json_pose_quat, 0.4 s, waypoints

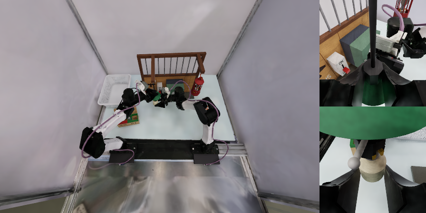R 315 60 167, -13 99 -2, 99 13 1, 39. L 319 58 299, 56 -83 0, -83 -56 2, 28. Camera -180 7 961, 50 2 -86, 1 -100 -2
{"right": {"position": [0.315, 0.060, 0.167], "rotation": [0.523, -0.471, -0.538, -0.463], "gripper": 0.039}, "left": {"position": [0.319, 0.058, 0.299], "rotation": [0.338, 0.628, -0.325, 0.621], "gripper": 0.028}}

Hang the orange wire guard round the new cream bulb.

{"right": {"position": [0.318, 0.060, 0.155], "rotation": [0.505, -0.494, -0.525, -0.474], "gripper": 0.000}, "left": {"position": [0.320, 0.060, 0.299], "rotation": [0.327, 0.624, -0.328, 0.630], "gripper": 0.000}}
